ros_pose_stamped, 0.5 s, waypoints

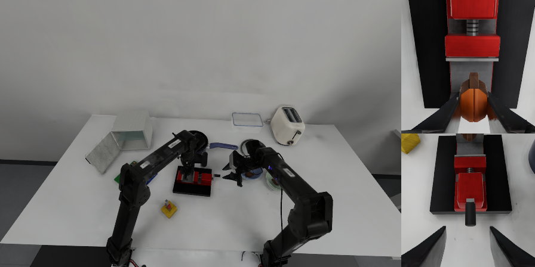R 317 -120 121, 4 70 -71, 100 -7 -2, 41. L 332 59 97, -1 1 -100, -100 6 1, 23. Camera -80 8 824, 68 -1 -73, 3 -100 3
right_pose: {position: {x: 0.3175, y: -0.1201, z: 0.1213}, orientation: {x: -0.679, y: -0.629, z: -0.272, w: 0.265}}
right_gripper: {position: 0.0410}
left_pose: {position: {x: 0.3319, y: 0.0588, z: 0.0966}, orientation: {x: 0.685, y: -0.728, z: -0.005, w: 0.001}}
left_gripper: {position: 0.0234}

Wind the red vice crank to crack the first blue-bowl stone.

right_pose: {position: {x: 0.3233, y: -0.0920, z: 0.0940}, orientation: {x: -0.681, y: -0.627, z: -0.271, w: 0.265}}
right_gripper: {position: 0.0396}
left_pose: {position: {x: 0.3318, y: 0.0588, z: 0.0965}, orientation: {x: 0.685, y: -0.728, z: -0.005, w: 0.002}}
left_gripper: {position: 0.0125}
